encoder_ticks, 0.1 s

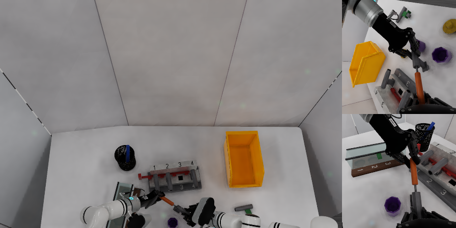R joints 37 90 -157 -91 -147 -22 204, 319 -11 60, 31 57 -76, 87 -50 -2, 18. L joints -15 -104 102 82 110 57 -40, 376 88 100, 34 -64 -69, -42 55 -72, 15. Camera 56 58 1359, 48 -2 -88, -3 -100 0
2472,3072,260,1009,379,1794,4365,18,1873,863,3209,2987,3295,2700,1589,15

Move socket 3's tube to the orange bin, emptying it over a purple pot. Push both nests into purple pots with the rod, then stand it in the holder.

2472,3072,260,1009,379,1794,4365,0,1843,908,3169,2939,3231,2733,1633,0
